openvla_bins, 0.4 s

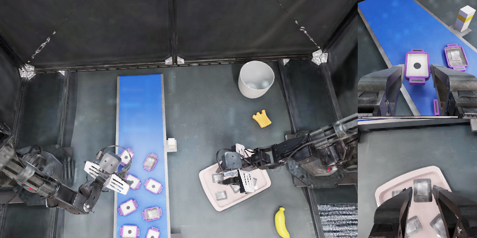R 134 190 955, -69 39 61, -9 -88 47, 28. L -181 135 962, 36 -44 82, 87 48 -12, 37. Camera 1019, 0 -39 -92

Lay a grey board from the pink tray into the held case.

110 116 100 131 144 144 91 139 127 116 97 135 191 107
